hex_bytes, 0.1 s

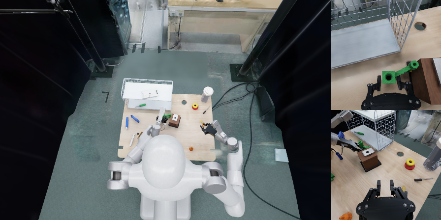R 279 1229 377, -60 47 65, 73 0 68, 23. L -30 1362 494, 18 70 69, 97 0 -26, 38. Camera 1415, -1 92 38, 100 1 0

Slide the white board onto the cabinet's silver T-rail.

800800800800800800AE07FE7FF7C780080080072F
